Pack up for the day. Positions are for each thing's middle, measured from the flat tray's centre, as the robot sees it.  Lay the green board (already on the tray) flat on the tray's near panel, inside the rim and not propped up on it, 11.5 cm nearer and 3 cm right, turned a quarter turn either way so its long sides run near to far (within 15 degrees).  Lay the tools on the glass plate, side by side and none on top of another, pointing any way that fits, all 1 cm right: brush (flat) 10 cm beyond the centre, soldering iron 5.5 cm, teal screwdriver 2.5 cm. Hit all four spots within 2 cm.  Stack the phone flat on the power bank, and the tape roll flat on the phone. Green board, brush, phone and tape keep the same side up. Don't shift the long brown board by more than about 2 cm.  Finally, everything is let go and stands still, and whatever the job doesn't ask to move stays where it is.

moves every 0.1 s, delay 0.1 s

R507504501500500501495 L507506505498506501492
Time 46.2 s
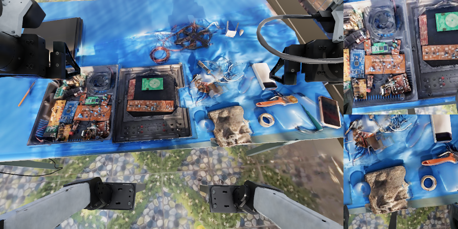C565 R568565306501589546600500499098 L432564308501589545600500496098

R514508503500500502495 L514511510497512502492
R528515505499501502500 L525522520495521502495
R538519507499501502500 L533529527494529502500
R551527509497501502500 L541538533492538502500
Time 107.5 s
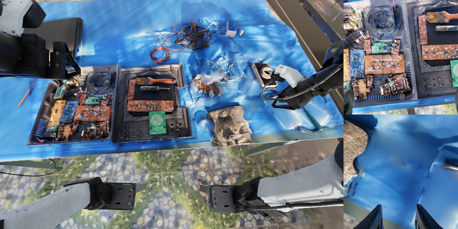C565 R597615314487598513581503558033 L432564308502589545600500496098

R583494480500515495500
R582494480499515495500
R575497482499514495500
R570499483499513495500
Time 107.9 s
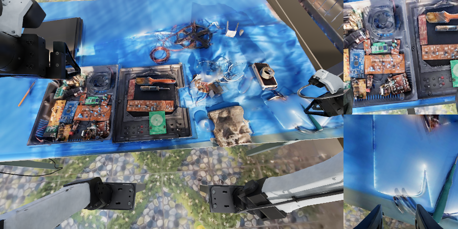C565 R624615308492599513591501542033 L432564308502589545600500496098

R555510485499511496500
R544519488499509496500
R527524493500506498500
R518524498501504498500
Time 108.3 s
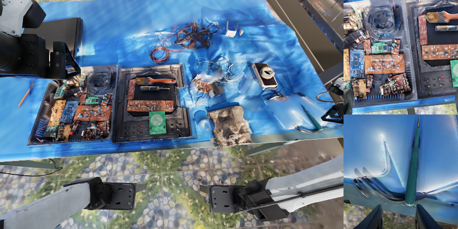C565 R640621304495599512595501531033 L432564308502589545600500496098

R508519500502502499500
R499519499501502502500
R497514497501502503500
R498509497501502503500
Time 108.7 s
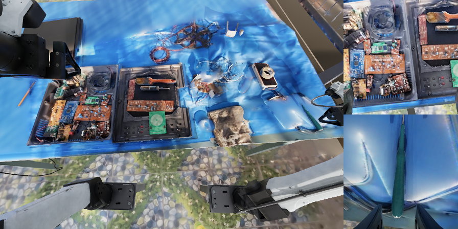C565 R643627305498599514595498530033 L432564308502589545600500496098

R499504497
R500503498
R500503497
R500503497
R500503497
R500503497
R500503497
R500503497
R500503497
R500502497
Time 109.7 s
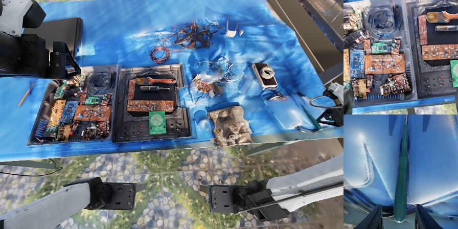C565 R642628305497599514595499530033 L432564308502589545600500496098

R500501498
R500501499
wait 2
R501503498499502500500
R501506496499504501500
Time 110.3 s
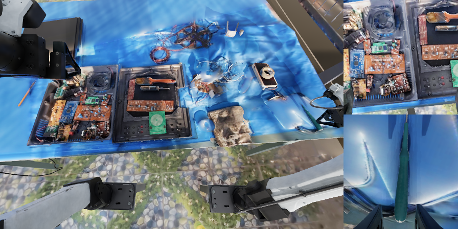C565 R642628304496599515596499530033 L432564308502589545600500496098

R501508495499506501500
R501508494499506501500
R501508494499506501500
R501507495499505501500
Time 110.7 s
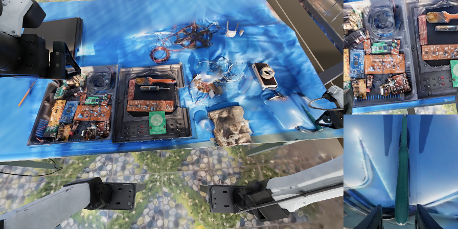C565 R643631303496599515597500526033 L432564308502589545600500496098

R501508495498505501500
R501507495498504501500
R500508496499503500500
R500508496499503500500
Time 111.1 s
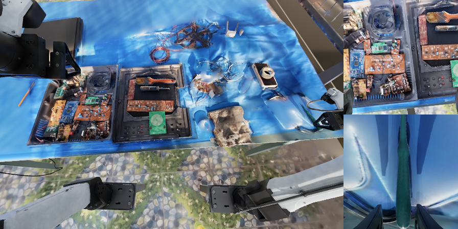C565 R643633302495599514597501523033 L432564308502589545600500496098

R500507497
R501507498
R501509498
R500508497
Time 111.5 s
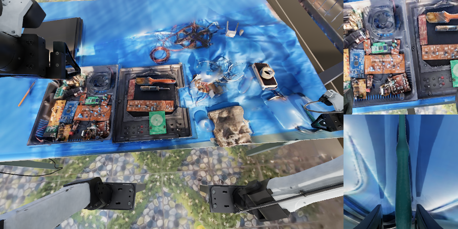C565 R643636302496599514598501522033 L432564308502589545600500496098

R500508497
R501508498
R500500500500500500500
hold
